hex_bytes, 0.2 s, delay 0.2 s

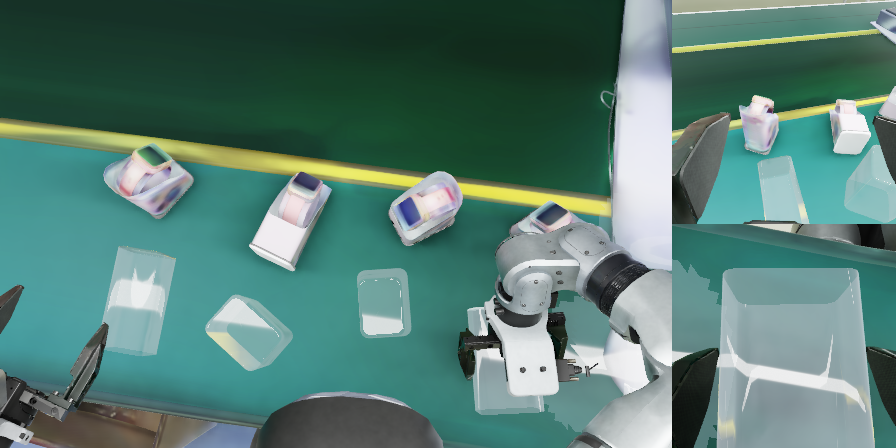R 166 833 -43, 2 77 -63, -100 0 -3, 82. L -273 620 15, 39 29 88, 92 -1 -40, 82. Camera 874, -4 99 15, 100 4 0

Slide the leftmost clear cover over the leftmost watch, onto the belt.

7EF80782B7F67FF7FE000800800800800800800000
